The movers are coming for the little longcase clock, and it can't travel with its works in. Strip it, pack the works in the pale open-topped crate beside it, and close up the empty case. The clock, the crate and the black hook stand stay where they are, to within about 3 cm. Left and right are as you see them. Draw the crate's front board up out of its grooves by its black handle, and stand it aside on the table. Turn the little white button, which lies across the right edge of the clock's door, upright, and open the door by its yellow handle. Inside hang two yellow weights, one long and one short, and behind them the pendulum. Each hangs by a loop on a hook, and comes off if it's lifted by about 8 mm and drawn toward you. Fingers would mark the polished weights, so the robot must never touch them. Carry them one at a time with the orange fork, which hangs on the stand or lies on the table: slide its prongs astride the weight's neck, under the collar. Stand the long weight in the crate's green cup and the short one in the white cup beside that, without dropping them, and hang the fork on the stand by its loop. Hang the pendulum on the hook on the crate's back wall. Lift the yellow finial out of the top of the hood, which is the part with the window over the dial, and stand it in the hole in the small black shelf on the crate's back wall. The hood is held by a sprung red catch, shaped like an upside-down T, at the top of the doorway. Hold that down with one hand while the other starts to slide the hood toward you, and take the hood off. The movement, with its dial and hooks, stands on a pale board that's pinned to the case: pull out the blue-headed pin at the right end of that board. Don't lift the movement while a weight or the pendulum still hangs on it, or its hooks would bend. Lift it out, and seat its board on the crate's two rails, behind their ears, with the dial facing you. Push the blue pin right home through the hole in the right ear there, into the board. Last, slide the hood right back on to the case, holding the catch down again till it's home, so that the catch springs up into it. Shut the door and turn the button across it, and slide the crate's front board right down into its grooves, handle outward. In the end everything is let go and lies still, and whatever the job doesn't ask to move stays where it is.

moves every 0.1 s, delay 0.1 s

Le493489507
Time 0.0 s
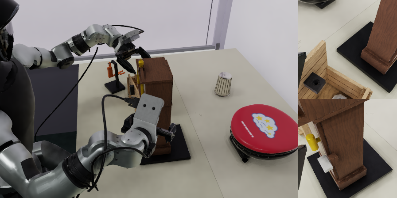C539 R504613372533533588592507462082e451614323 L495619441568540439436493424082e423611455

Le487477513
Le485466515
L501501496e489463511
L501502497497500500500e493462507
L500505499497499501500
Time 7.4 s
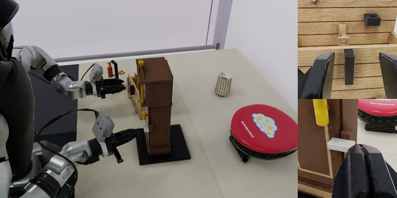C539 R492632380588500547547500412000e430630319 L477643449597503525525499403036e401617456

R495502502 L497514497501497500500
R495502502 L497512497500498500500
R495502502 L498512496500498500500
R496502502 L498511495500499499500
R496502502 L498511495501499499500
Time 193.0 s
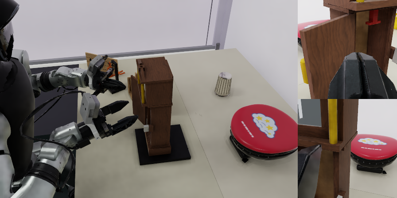C539 R488610375585485550550496413059e436616311 L480622420588497452452500412000e398633442

R495502473502477503500 L500493541501515504500
R498505470503478501500 L506492534500515501500
R499508468504478499500 L515493524499515500500
R500511467502478498500 L521496519500515500500
R501514468501480499500 L523499508500509500500
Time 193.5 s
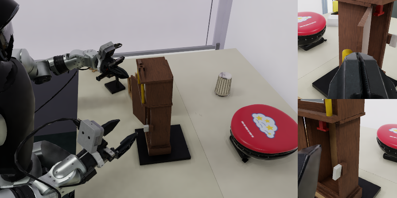C539 R486614363563487577577500437059e427603303 L484619430571500430430498429000e405626450

R501516469500482499500 L522503501501503500500
R501512478500490501500 L516502493
R502507487499497501500 L513499490
R501502495 L501497489501495498500
R501502496 L492494487501492498500
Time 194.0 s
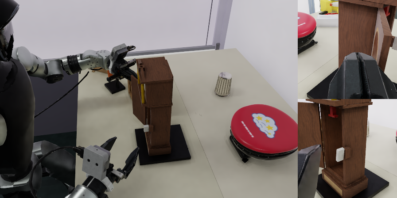C539 R486618356549485586587499450059e427605303 L491622426569502427427496431000e412626449

R501502496 L483492483501489497500
R501502496 L480490479500488497500
R501502496 L481490476500485497500
R501502496 L484491475500482497500
R501502497 L492492473500480497500
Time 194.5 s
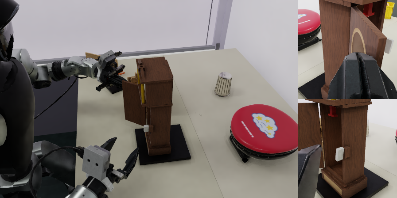C539 R486618356550486586586499450059e427604303 L483622416581503442442496419000e404631446

R500501498 L497493471501480497500e500512486
L503495470502482498500e512511485
L505497470502484499500
L512498472501487499500
L516500475501489499500
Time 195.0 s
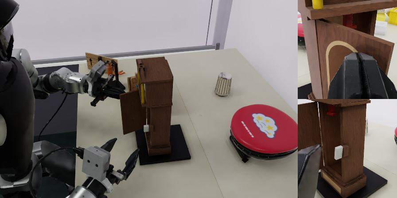C539 R486618355550486585586499449059e426604303 L484620401593501463463497407000e408636437

L523502480502491500500
L527504485502491501500
L527504492502493501500
L525504497501493500500
L520502502501495500500
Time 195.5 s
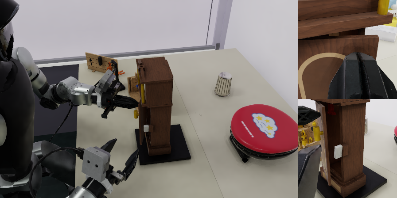C539 R486618355550487585586500449059e426604303 L494620393596502472472500404000e419638428

L516499504500495499500
L509498505499497499500
L505497505499497498500
L495495507499498498500
L487495508499498498500
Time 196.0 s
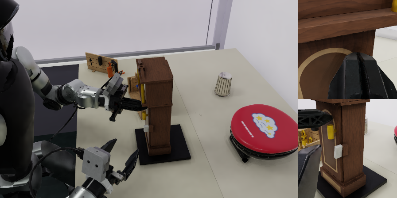C539 R486618355550487585586500449059e426604303 L497622393597503474474499403000e421638427

L483498507498498498500
L483502506498498498500
L489512503495499499500
L494517502493499498500
L498523500492499499500
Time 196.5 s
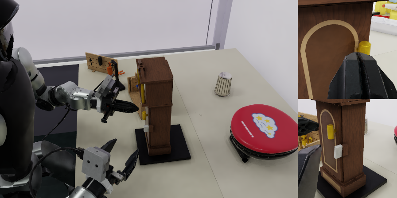C539 R486618355550487585586499449059e426604303 L491627395597504475475494403000e414640428

L499522499493499499500
L500518499494498498500
L500514500495499498500
L500509501497499498500
L500507501497499499500
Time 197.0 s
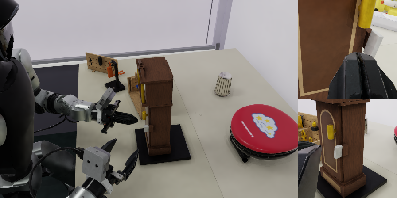C539 R486618355550487585586499449059e426604303 L491636394597503475476487404000e408641426

L500506501497499499500
L499506500497499499500
L499506501
L499505500498499499500
L500506501
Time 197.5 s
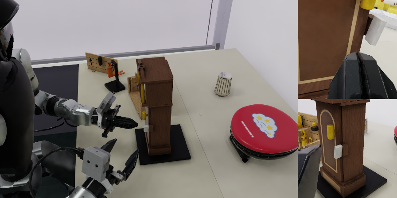C539 R486618355550487585586499449059e426604303 L491640393597503475476484404000e407641425

L500503501
hold
L499498501
L499497501
L499498501
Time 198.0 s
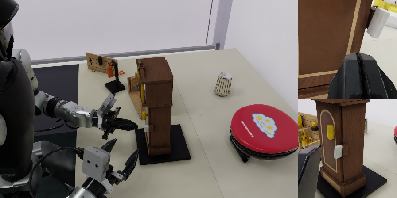C539 R486618355550487585586499449059e426604303 L490641393597502475476483404000e407642425

L500498500
L500497500
L500498501
L500498501
L500498501
L500498501
L500498501
L500498501
L500498501
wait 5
L505499499499499499500
L510498498
L515500497
L517500497
L515501497
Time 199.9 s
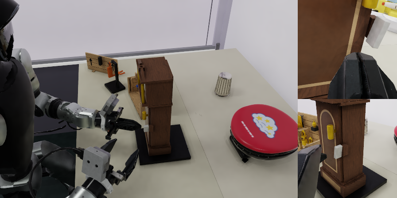C539 R486618355550487585586499449059e426604303 L495640392597500476477483404000e410642423

L513501498
L510502499
L509501500
L506500500
L504500500
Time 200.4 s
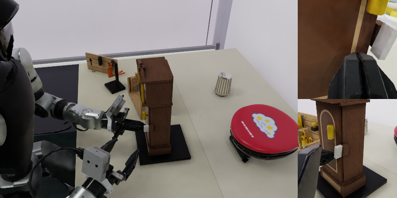C539 R486618355550487585586499449059e426604303 L498640391597500476477483404000e414641422

L502500499
L500500497
L499500494
L499500492
L500500491
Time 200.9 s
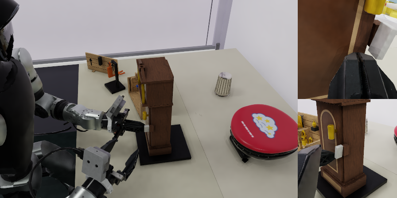C539 R486618355550487585586499449059e426604303 L498640390597500476477482404000e414641421

L501500491
L501500490
L502499490
L502497490
L501496491
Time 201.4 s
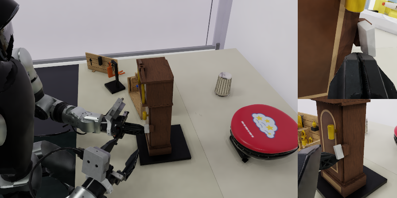C539 R486618355550487585586499449059e426604303 L498640387597501477478482404000e414641419

L501495494
L501493495
L501493496
L501493497
L501494497
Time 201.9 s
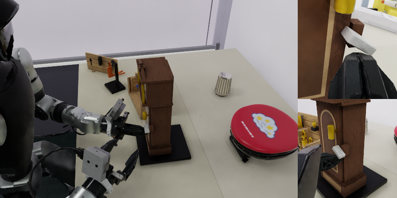C539 R486618355550487585586499449059e426604303 L498640386597502477478483404000e415641418

L501494497
L501495497
L501495497
L501495497
L501495497
L501495497
L501496498
L500497499
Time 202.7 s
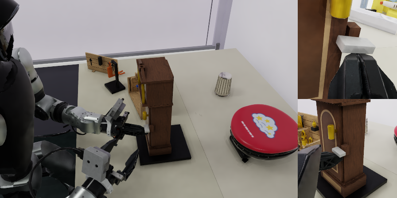C539 R486618355550487585586499449059e426604303 L498639386597502477477483404000e415641418

L500498500
L500498500
L500498500
L500498500
L500498500
L500498500
L500498500
L500498500
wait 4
L498501501
L496504502501500499500
L488504505506500498500
L481505508511500498500
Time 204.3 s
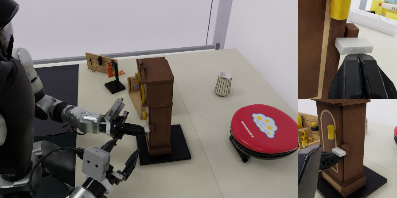C539 R486618355550487585586499449059e426604303 L497638386597499476476484404000e413641420

L476506510513500499500
L476508510514499500500
L481508515510497501535
L486508521506495502535
L488508531503493503526
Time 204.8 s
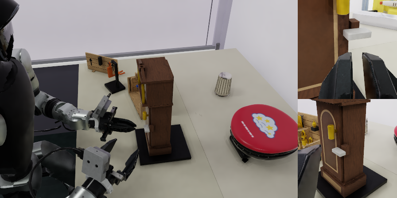C539 R486618355550487585586499449059e426604303 L488638391597498477476498403027e406641426

L487508540502490503508
L488508538501491503500
L488507538500490503500
L488507540500490503500
L486508543501490503500
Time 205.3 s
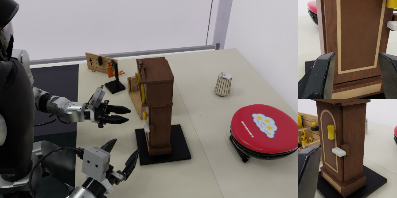C539 R486618355550487585586499449059e426604303 L483638406599498488488498401035e398640431

L486508545501489503500
L485507545501489502500
L486507544501489502500
L484508544501490503500
L483509545501490503500
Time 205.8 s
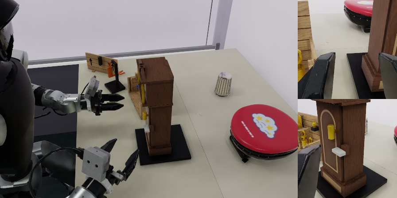C539 R486618355550487585586499449059e426604303 L477638423600498503503498400035e389636435

L483509544501490503500
L481509544501487503500
L479512545501484504500e483490504
L479513543501483504500e485491502
L478514543501482504500
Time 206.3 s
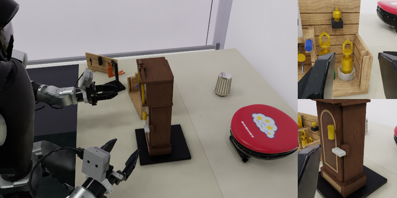C539 R486618355550487585586499449059e426604303 L470638439598497519519497402035e382632436

L475515544501482504500
L475515542501482504500
L474515542501482504500
L473515543501482505500
L473515542501483505500
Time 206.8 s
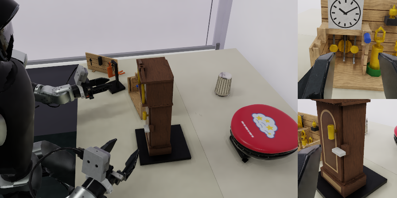C539 R486618355550487585586499449059e426604303 L462640453591497541541495409035e378631434

L473515543501482505500
L471516544500481505500
L471516542500482505500
L472516543500482506500
L473516545500481506500
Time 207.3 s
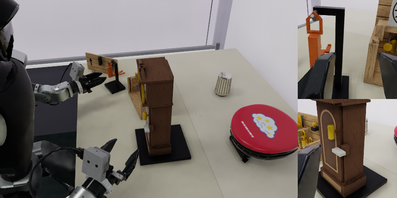C539 R486618355550487585586499449059e426604303 L454643468580497560560494420035e377631433

L475516542500482506500
L476516543500481505500
L476516545500480505500
L478516541500482506500
L478516538500483506500
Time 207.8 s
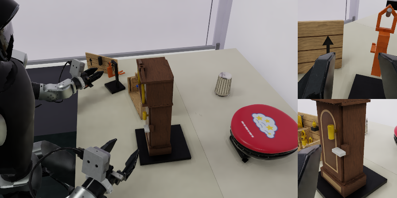C539 R486618355550487585586499449059e426604303 L449647484563498577577493437035e381633434

L479515535500484506500
L479514533500485506500
L480512529500487506500
L482511522500490505500
L484510519500491505500
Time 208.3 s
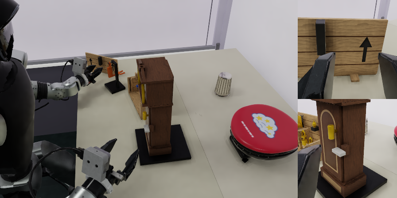C539 R486618355550487585586499449059e426604303 L446649493551499586586494449035e386635435

L485509518500492505500
L485509517499492505500
L485508516500493505500
L485507516500493505500
L485508516500493505500
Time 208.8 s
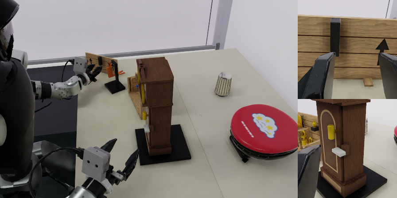C539 R486618355550487585586499449059e426604303 L444651497545500589589494455035e388636435

L486507514500494505500
L487506512500495505500
L488505509500496505500
L489504508500497505500
L489504508500497505500
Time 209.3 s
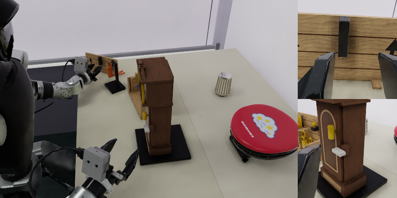C539 R486618355550487585586499449059e426604303 L444651499542500591590494458035e390636436

L489504507500497505500
L489504507500497505500
L489504507500497505500
L489504507500497505500
L489504507500497505500
L489504507500498505500
L489504507500498505500
L490504507501498505500
L490505507501497505500
L490505507501497505500
L490504506501498505500
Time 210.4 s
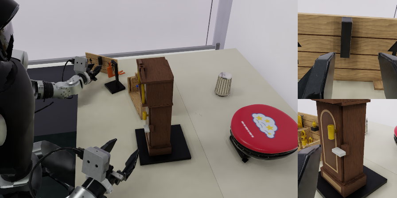C539 R486618355550487585586499449059e426604303 L444651500542500591591494458035e390636436

L489504506500498505500
L490504506500498505500
L490504506500498505500
L490505506500497505500
L490505506500497505500
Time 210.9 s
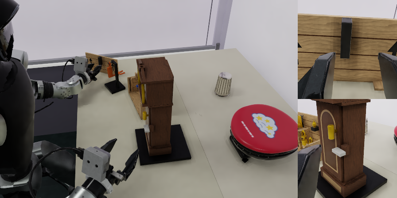C539 R486618355550487585586499449059e426604303 L444651499542500591591494458035e390636436

L490505506500498505500
L490505506500498505500
L490505506500498505500
L490505506500497505500
L489505506500497505500
L491505512500497506500
L492506518501498507500
L492507525500497508500
L491508528500497508500
L491507528500496508500
L490508527500496509500
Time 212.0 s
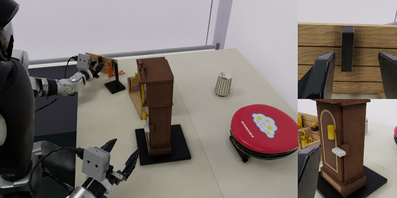C539 R486618355550487585586499449059e426604303 L446651506542500591591497458035e394635439

L489507519500496507500
L487506513500497506500
L487506508499497505465
L488505507499497504465
L488504507499497504478
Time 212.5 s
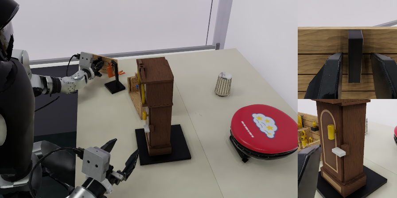C539 R486618355550487585586499449059e426604303 L446652509542501591591500458010e396634441

L488504507500497504491
L488504507500497505491
L488504507500497505491
L488496507500497504491
L489488507500497504491
L489471507500497504491
L490458507500497504491
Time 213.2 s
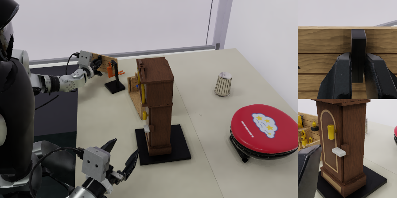C539 R486618355550487585586499449059e426604303 L445648509541502591591500459010e393632442

L491448506500498503491
L493444505499498503491
L492444505500497503491
L492446505500497503491
L493458502500497502491
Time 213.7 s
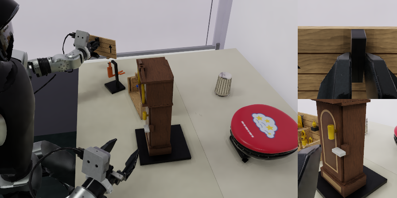C539 R486618355550487585586499449059e426604303 L445625509542502591591501458010e386624448

L495466499500498502491
L500478491500502503491
L503483484501507503491
L508491476501510503491
L512493472501512502491
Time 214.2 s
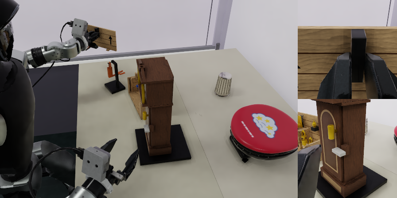C539 R486618355550487585586499449059e426604303 L448615502551503586586500449010e384620451

L511496475501510503491
L511500475500510504491
L512500473501510504491
L512500473501510503491
L513500472501511503491
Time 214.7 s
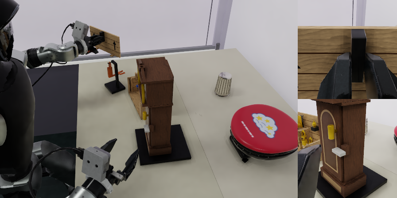C539 R486618355550487585586499449059e426604303 L456613486568503574574499432010e383619450

L515500472501511503491
L516500471501511503491
L517500471502511503491
L517502471502512503491
L518502471502512502491
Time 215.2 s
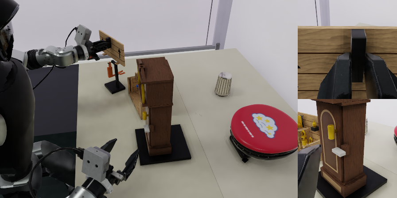C539 R486618355550487585586499449059e426604303 L465612471582502558558497418010e386620451

L518501471502512502491
L519501470503512502491
L518502472503511503491
L517505474503510503491e515496507
L517507476503510503491e514496506
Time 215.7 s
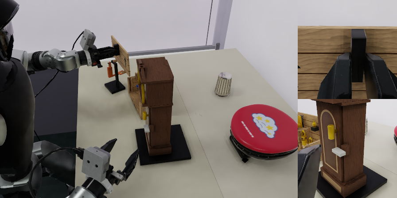C539 R486618355550487585586499449059e426604303 L474611454593500538538496407010e392621453

L514515485503507503491
L511521495503503503491
L507528505503499503491
L505528509503497503491
L503526511503496502491
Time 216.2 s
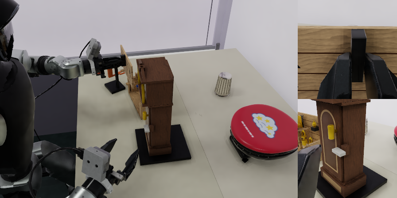C539 R486618355550487585586499449059e426604303 L479618447596500529529495404010e396623452

L501523511504496503491
L500515511504496503491
L499513511504497503491
L499513511503497503491
L499514512503497502491
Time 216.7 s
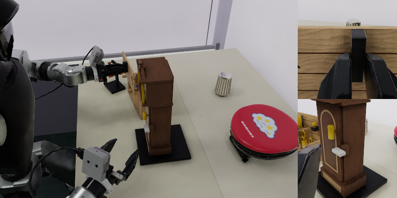C539 R486618355550487585586499449059e426604303 L480623447596500529529496404010e395626450

L500514512503496503491
L499514512503496503491
L499514511503497503491
L499511510503497502491
L499509510503497503491
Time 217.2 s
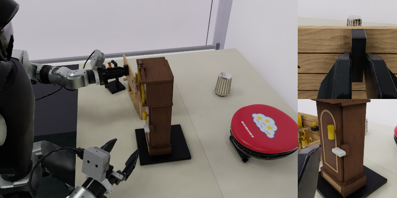C539 R486618355550487585586499449059e426604303 L480626448596500529529496404010e395627449

L498507510503497503491
L498505510503497503491
L498505510503497503491
L498505510503497503491
L498505510503497503491
L498505510503497503491
L498505509503497503491
L499503506502498502491
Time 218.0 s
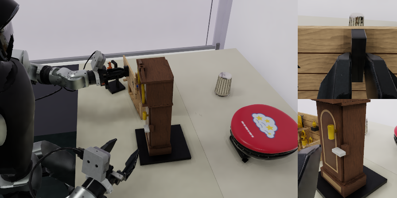C539 R486618355550487585586499449059e426604303 L480628449595502531531498405010e395627449

L499501504
L499500503
L499500502
hold
hold
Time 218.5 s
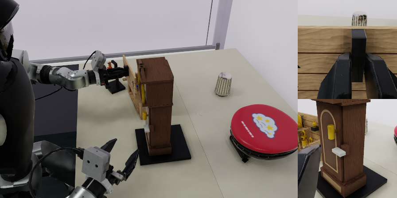C539 R486618355550487585586499449059e426604303 L480628450595502531531499405010e395627449

L505503503
L510506504500499499491
L513509505
L511510503
L507510503
L504510501
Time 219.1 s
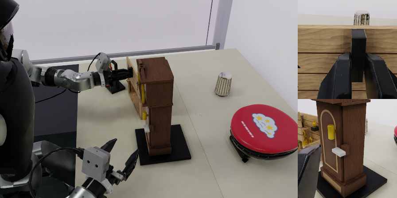C539 R486618355550487585586499449059e426604303 L484631452595502532532499405010e398629447

L502509500
L502509499
L502511499
L502514499
L501519500
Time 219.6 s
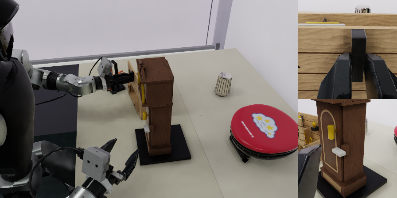C539 R486618355550487585586499449059e426604303 L484636452595501532532498405010e398631445

L500525500
L500517500
L500515500
L501515499
L501517499
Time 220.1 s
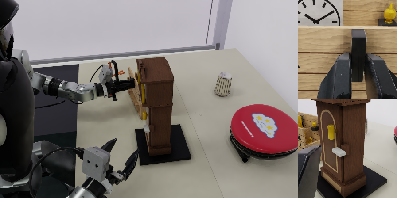C539 R486618355550487585586499449059e426604303 L485644452595502532532498405010e398633442

L500511499
L500507499
L501507499
L501507499
L501507499
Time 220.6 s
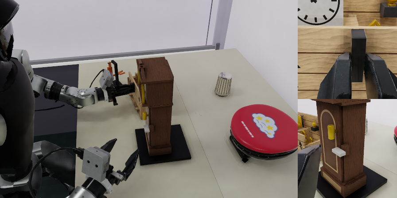C539 R486618355550487585586499449059e426604303 L485648452595502532532499405010e399635440

L500507499
L500508499
L501508499
L501506499
L500505499
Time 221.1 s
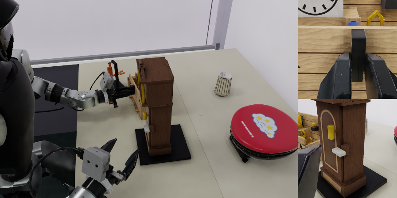C539 R486618355550487585586499449059e426604303 L485650452595500532532498405010e399636439

L500505499
L500505499
L500504499
L500505499
L500505499
L500505499
L500505499
L500505499
L500504499500500502521
L500504499500500502521
